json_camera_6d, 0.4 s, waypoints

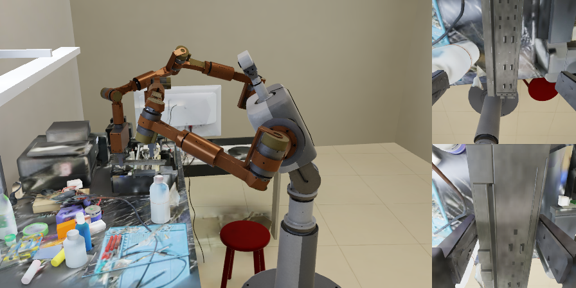R -400 73 1670, 1 94 33, -2 -33 94, 39. L -266 24 1656, 0 94 34, -2 -34 94, 84. Base. Camera 854, 0 -94 -34
{"right": {"position": [-0.400, 0.073, 1.670], "rotation": [-1.000, 0.012, -0.018, -0.020, -0.331, 0.943], "gripper": 0.039}, "left": {"position": [-0.266, 0.024, 1.656], "rotation": [-1.000, 0.011, -0.018, -0.021, -0.337, 0.941], "gripper": 0.084}, "base": [0.000, 0.000, 0.000]}

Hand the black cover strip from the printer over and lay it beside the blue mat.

{"right": {"position": [-0.400, 0.073, 1.670], "rotation": [-1.000, 0.011, -0.019, -0.022, -0.332, 0.943], "gripper": 0.033}, "left": {"position": [-0.264, 0.077, 1.676], "rotation": [-1.000, 0.012, -0.018, -0.021, -0.334, 0.942], "gripper": 0.084}, "base": [0.000, 0.000, 0.000]}
